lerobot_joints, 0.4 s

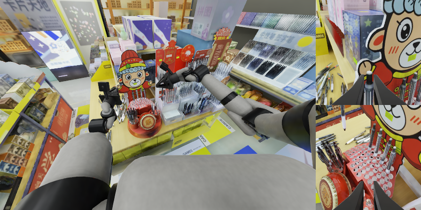R joints -34 25 -28 -102 16 36 -58, 579 46 332, 12 84 -53, 99 -15 -1, 11. L joints 26 20 20 -141 23 22 -8, 541 291 325, 100 -4 1, -4 -100 2, 10. Torso joints 709. Base. Camera 64 63 676, 71 -3 -71, -2 -100 2
{"right_j1.pos": -33.6, "right_j2.pos": 25.3, "right_j3.pos": -28.3, "right_j4.pos": -101.9, "right_j5.pos": 15.6, "right_j6.pos": 36.0, "right_j7.pos": -57.8, "right_grip.pos": 12, "left_j1.pos": 26.5, "left_j2.pos": 20.0, "left_j3.pos": 20.3, "left_j4.pos": -140.8, "left_j5.pos": 23.1, "left_j6.pos": 22.0, "left_j7.pos": -7.8, "left_grip.pos": 11, "t1.pos": 709.0, "forward.pos": 0.0, "left.pos": 0.0, "turn_left.pos": 0.0}

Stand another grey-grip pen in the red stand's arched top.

{"right_j1.pos": -33.6, "right_j2.pos": 25.3, "right_j3.pos": -28.3, "right_j4.pos": -101.9, "right_j5.pos": 15.6, "right_j6.pos": 36.0, "right_j7.pos": -57.8, "right_grip.pos": 12, "left_j1.pos": 24.6, "left_j2.pos": 19.6, "left_j3.pos": 12.5, "left_j4.pos": -140.7, "left_j5.pos": 18.2, "left_j6.pos": 18.2, "left_j7.pos": -3.8, "left_grip.pos": 0, "t1.pos": 709.0, "forward.pos": 0.0, "left.pos": 0.0, "turn_left.pos": 0.0}
